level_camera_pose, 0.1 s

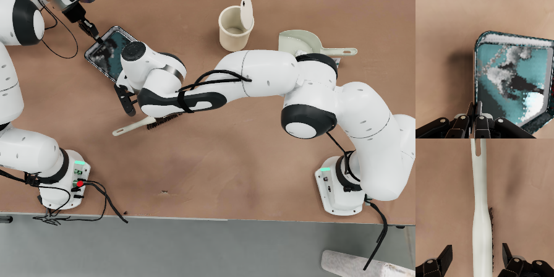R -184 1066 401, 0 99 -11, -46 10 88, 70. L -444 1130 744, 46 80 -38, 61 -60 -51, 6. Camera 1175, 1 96 27, 100 -1 0
R454767350500599489454510588070 L389782436546580462561440449006

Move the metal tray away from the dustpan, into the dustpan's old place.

R454767351500599489454509588070 L389782436546580462562440449000
